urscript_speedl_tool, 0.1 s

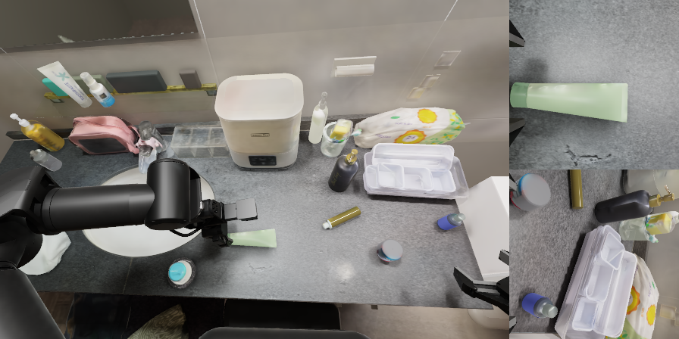R 443 630 75, -24 60 77, 95 -1 30, 107. L -148 698 174, 15 99 6, 11 4 -99, 68. Camera 792, -9 88 46, 100 10 0

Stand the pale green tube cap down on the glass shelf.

speedl(in_tool([0.000, 0.000, 0.000, 0.00, 0.00, 0.00]), a=5) # right
rq_move(0) # right
speedl(in_tool([0.014, 0.036, 0.010, -0.11, 0.05, 0.03]), a=5) # left
rq_move(90) # left
